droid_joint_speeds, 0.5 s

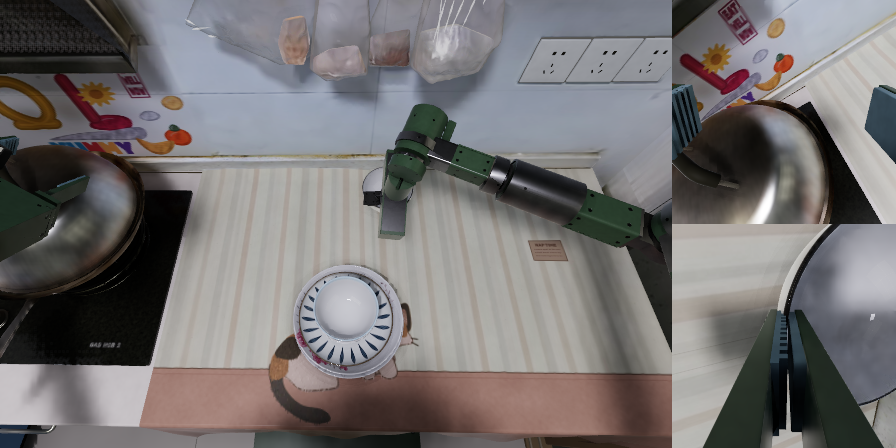R joints 2 83 3 -73 72 87 -19, 589 -111 63, 35 -3 -94, 93 -9 35, 2. L joints -13 56 -47 -124 -73 123 -39, 456 365 372, 79 -3 -61, -34 -85 -41, 86. Camera 183 -15 718, 49 2 -87, 2 -100 -1

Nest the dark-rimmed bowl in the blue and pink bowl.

[0.06, -0.01, 0.04, -0.03, 0.06, 0.06, -0.03, 1.00, 0.00, 0.00, 0.00, 0.00, 0.00, 0.00, 0.00, 0.00]
